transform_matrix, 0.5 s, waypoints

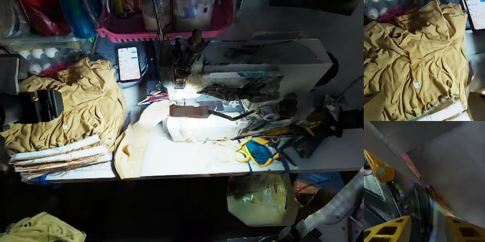R 364 -472 47, 33 57 -75, 87 -50 1, 30. L 342 305 254, 71 0 -71, 0 -100 0, 80. Camera 49 -2 649, 49 -5 -87, -6 -100 3
right matrix: 0.367 0.868 0.334 0.364 0.653 -0.496 0.572 -0.472 0.663 0.008 -0.749 0.047; gripper: 0.030
left matrix: 0.705 0.000 0.709 0.342 -0.001 -1.000 0.002 0.305 0.709 -0.002 -0.705 0.254; gripper: 0.080

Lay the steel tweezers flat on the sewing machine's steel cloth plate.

right matrix: 0.331 0.881 0.338 0.369 0.632 -0.473 0.614 -0.455 0.700 0.010 -0.714 0.026; gripper: 0.029
left matrix: 0.704 -0.002 0.710 0.342 -0.003 -1.000 0.000 0.305 0.710 -0.002 -0.704 0.253
